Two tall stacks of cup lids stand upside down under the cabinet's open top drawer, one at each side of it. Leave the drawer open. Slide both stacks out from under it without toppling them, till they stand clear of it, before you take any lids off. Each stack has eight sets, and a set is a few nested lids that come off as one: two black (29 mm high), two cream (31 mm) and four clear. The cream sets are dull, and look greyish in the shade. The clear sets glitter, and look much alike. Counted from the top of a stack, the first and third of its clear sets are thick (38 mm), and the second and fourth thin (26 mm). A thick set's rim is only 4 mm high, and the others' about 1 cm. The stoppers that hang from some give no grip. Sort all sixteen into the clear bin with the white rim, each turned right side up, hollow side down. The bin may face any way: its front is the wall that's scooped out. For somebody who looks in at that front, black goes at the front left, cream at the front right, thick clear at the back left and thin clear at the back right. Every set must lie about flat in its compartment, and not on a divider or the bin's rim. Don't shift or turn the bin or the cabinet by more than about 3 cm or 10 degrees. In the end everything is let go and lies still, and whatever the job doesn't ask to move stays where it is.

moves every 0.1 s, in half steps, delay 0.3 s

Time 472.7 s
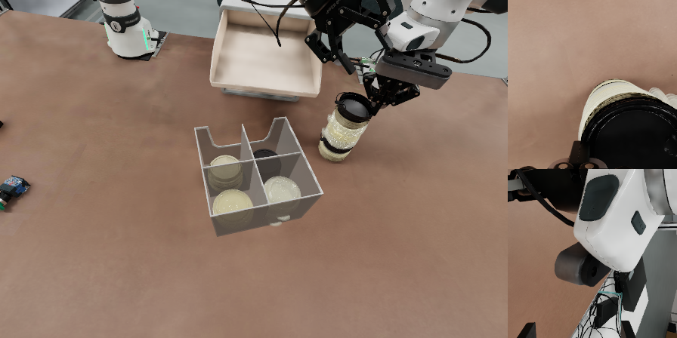C554 R558553348570554453545416469067e428498449 L586597368500600500406500534002e643475457

L501490506
L501484506
L501470506
L501454506
L500424504
L500394504
L498378502
L496372504
L495400507
L495430507
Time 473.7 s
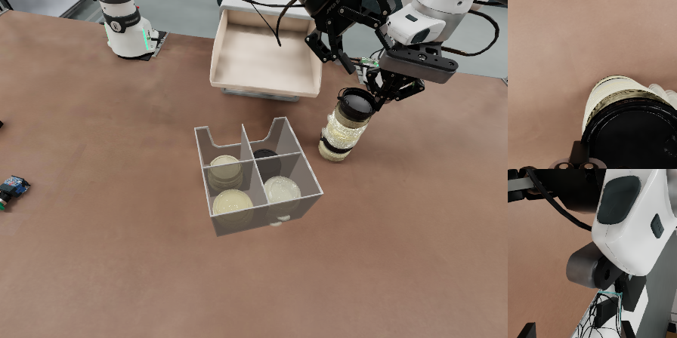C554 R558553348570554453545416469067e428498449 L586590368502600501406501533002e644475460

L495456509
L493470509
L493474507
L493474507
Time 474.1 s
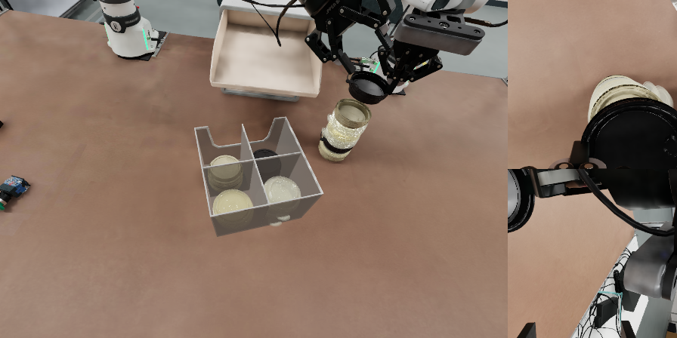C554 R558553348570554453545416469067e428498449 L587581368502600499406502533002e646474464

L493474507
L493474507
L494478505
L498486504
L500494502
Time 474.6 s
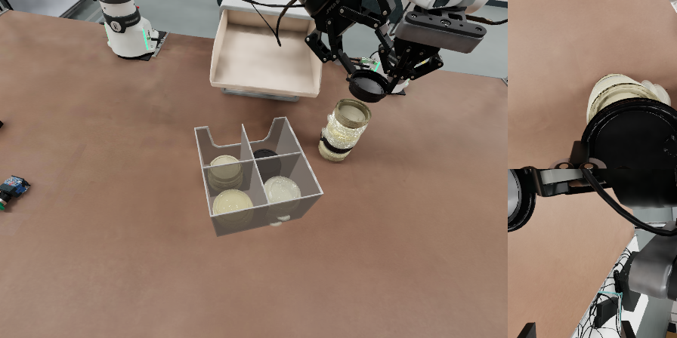C554 R558553348570554453545416469067e428498449 L586579368501600500405501532002e646474465

hold
L502504500
L500506502
L500506502
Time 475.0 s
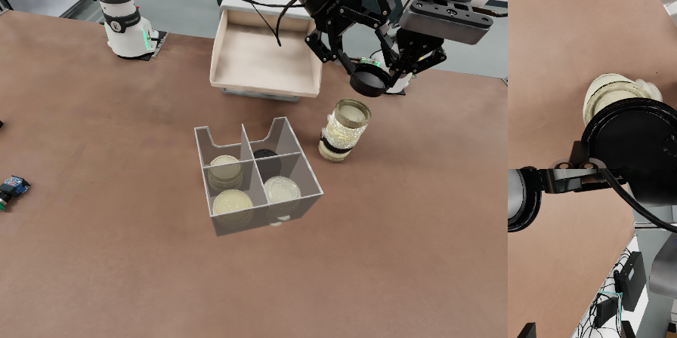C554 R558553348570554453545416469067e428498449 L586577368500600500406500533002e647474466

L498506502
L498506502
L498506502
L498504500
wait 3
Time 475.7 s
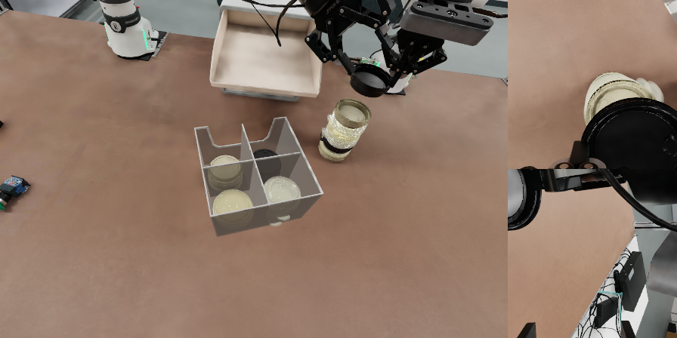C554 R558553348570554453545416469067e428498449 L586577369500600501406500533002e647474466

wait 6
L497502490503502506499
L496502482507502511499
L492504461517508527499
L486504437526512540499
L482506409533516553499
L478508390540518563499
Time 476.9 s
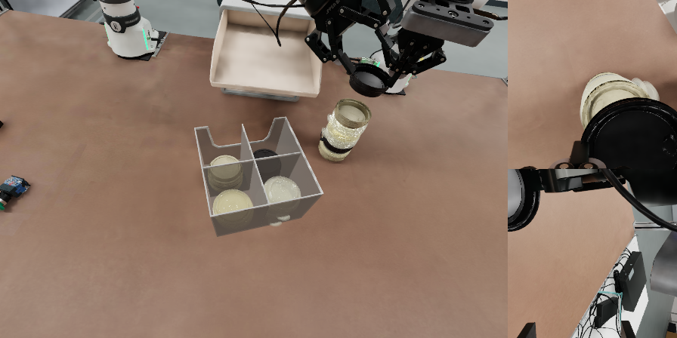C554 R558553348570554453545416469067e428498449 L585577368494600503406493534002e647474463

L475510380544520568499
L472512374545522572499
L470512372541522573499
L468510374539522575499
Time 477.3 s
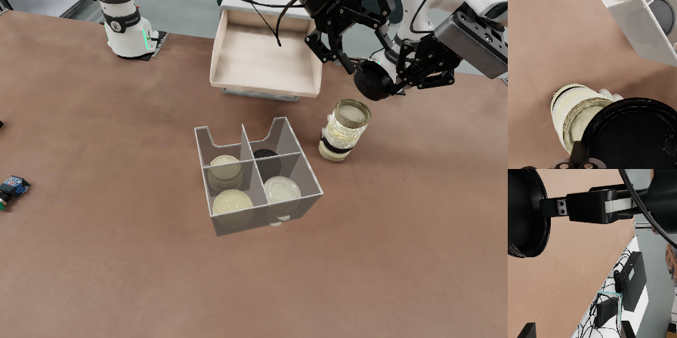C554 R558553348570554453545416469067e428498449 L583576358464591521417458537002e646477450

R504502498 L472508390532518565499
R508506495 L477504406527516556499
R521516486 L484500433517512537499
R534524477 L488492459512510523499
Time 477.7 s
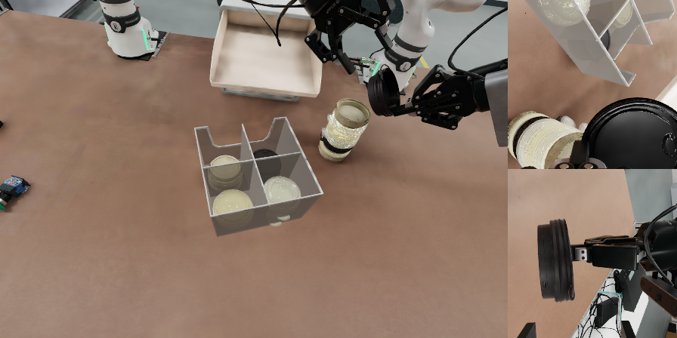C554 R558553348570554453545416469067e428498449 L579578342436565541443424532002e644487425

R551536465 L492486479507506513499
R568544454 L495480492503504508499
R573544447 L500482498503504506499
R573542445 L504484500
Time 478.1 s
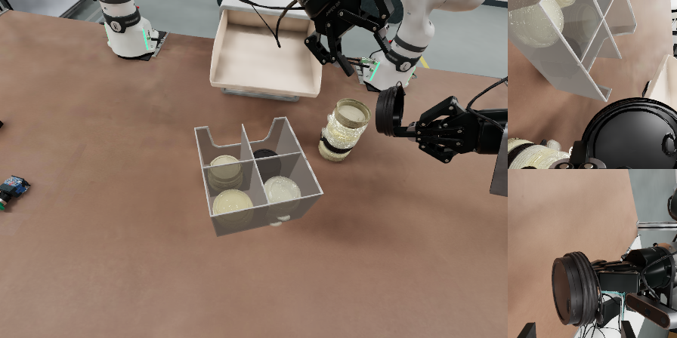C554 R559555348569556453546417469067e430500448 L577580333429552547456415528002e645498411

R560532452 L504488502
R546520460 L506492499
R533510467 L504498498
R524504474 L502504498
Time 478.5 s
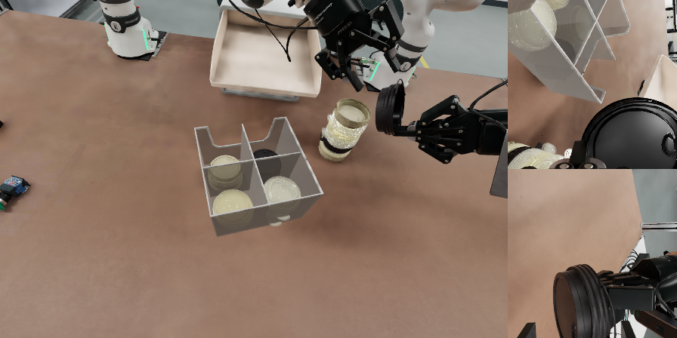C554 R566561344569556454546417468067e435506446 L577578333429551548458414529002e645499409

R518502478 L500506498
R516502480 L498506498
R516504482
R514506483
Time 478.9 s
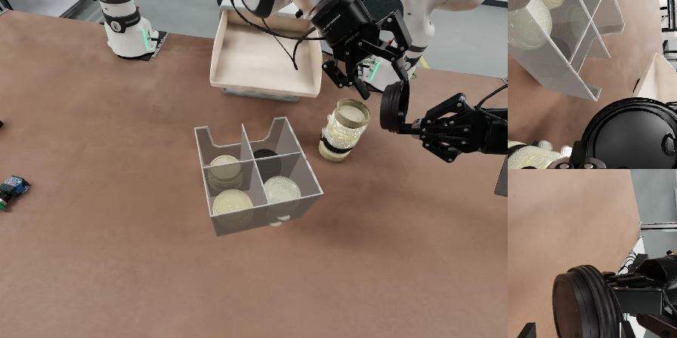C554 R568562342569555454545417468067e437510444 L578577333428549549459413528002e646500409

R514504483
R511500485
R509494489
R505490493
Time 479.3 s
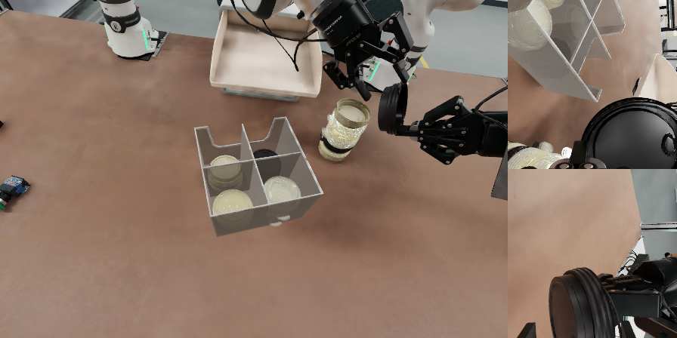C554 R569563342569555454546417468067e438511443 L577578333428549549460413528002e646500408

R502490500
R498492504
R498496504
R496500504
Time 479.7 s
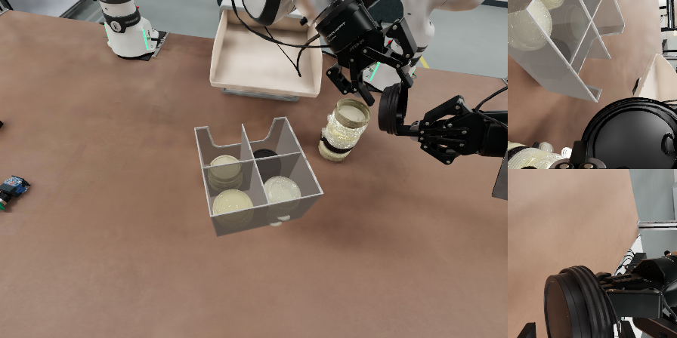C554 R570563340570554453545416469067e439514442 L577578333428549549460413528002e646500408

R496500504
R496500504
R496500504
R496500504
R496500504
R496500504
R496500504
R496500504
R496500504
R496500504
R496500502
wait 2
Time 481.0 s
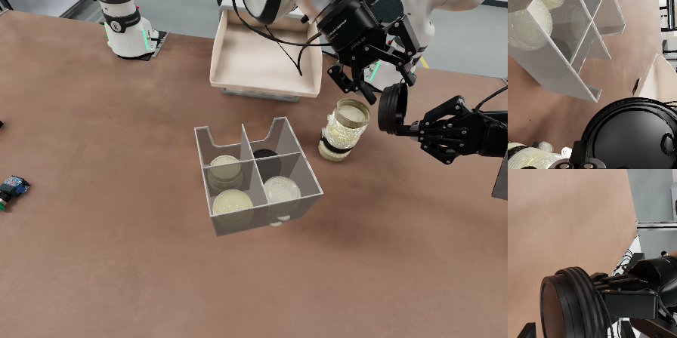C554 R570563340570554453545416469067e439514442 L577578333428549549459413528002e646500408

hold
hold
hold
hold
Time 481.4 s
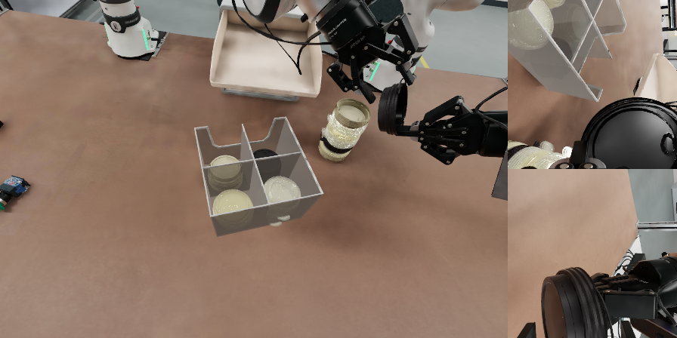C554 R570563340570554453545416469067e439513443 L577578333428550549459413528002e646500408

hold
hold
hold
hold
hold
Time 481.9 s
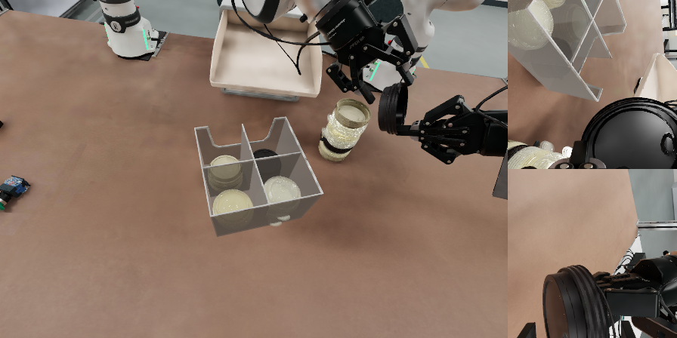C554 R570563340569554453545416469067e439513443 L577578333428550549459413528002e646500408

R502500502500500500460
R502500500500500500460
R502500500500500500460
R502500500500500500460
R500504500500500502464
R500504500500500502464
